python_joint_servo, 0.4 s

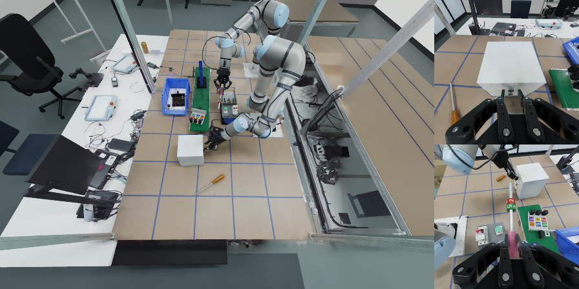R joints 132 -67 86 -133 -72 -36, 397 284 265, 7 50 -87, 99 -14 0, 21. L joints -31 -99 -132 -13 58 47, 494 660 146, 64 5 -77, 7 -100 0, 35. Camera 461 1142 1032, -4 -49 -87, -100 0 5
right.servo_j([2.304, -1.166, 1.497, -2.324, -1.248, -0.620])
right.gripper.move(0.021)
left.servo_j([-0.540, -1.735, -2.302, -0.226, 1.009, 0.822])
left.gripper.move(0.035)

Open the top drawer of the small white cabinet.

right.gripper.move(0.000)
left.servo_j([-0.547, -1.751, -2.299, -0.209, 1.014, 0.814])
